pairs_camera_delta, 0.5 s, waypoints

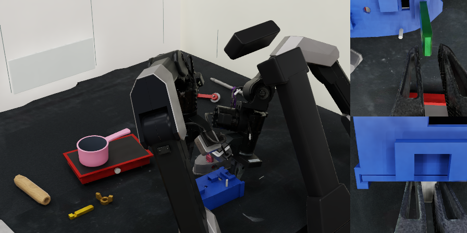R 156 165 1378, -23 92 33, -58 -40 71, 12. L 20 103 1230, 1 87 50, -81 30 -51, 19. Camera 843, 0 -87 -49

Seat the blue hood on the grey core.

R: position x=+0 y=-2 z=-1 rotation rx=+0.2 ry=+0.2 rz=-0.5 grip=+12 | L: position x=-1 y=+0 z=-2 rotation rx=-0.3 ry=-0.2 rz=+0.3 grip=+1
